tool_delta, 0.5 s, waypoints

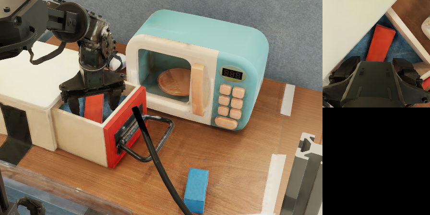R -105 475 567, -10 98 14, 94 5 35, 48. Camera 543, 0 64 76, 100 0 0

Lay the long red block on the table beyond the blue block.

R496500515500500501495
